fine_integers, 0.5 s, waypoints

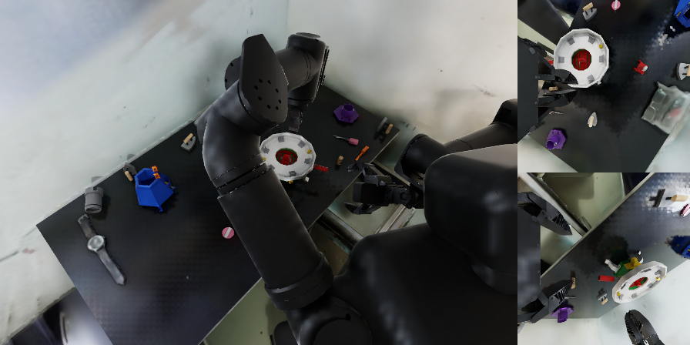R 348 -30 27, 61 33 -72, 79 -23 57, 94. L 518 90 144, 0 -1 -100, 87 -50 1, 13. Camera -29 326 767, 54 -12 -83, -21 -98 1
34791,-2982,2696,20674,18293,10868,9440,51830,9041,14446,27100,15679,-118,1307

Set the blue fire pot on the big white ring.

34807,-2983,2716,20670,18291,10881,9440,51445,12807,14334,26411,17224,-171,6517
